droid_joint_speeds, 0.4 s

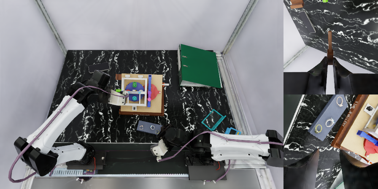R joints 78 48 25 -27 14 -59, 116 -94 104, 38 57 -73, 59 46 66, 40. L joints -32 68 70 -62 -12 71, 265 222 241, 53 -8 -84, -83 14 -54, 10. Camera -178 10 968, 51 1 -86, 0 -100 -1

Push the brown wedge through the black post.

[0.00, 0.00, 0.00, 0.00, 0.00, 0.00, 0.54, -0.01, -0.16, -0.53, 0.36, -0.07, -0.11, 1.00]
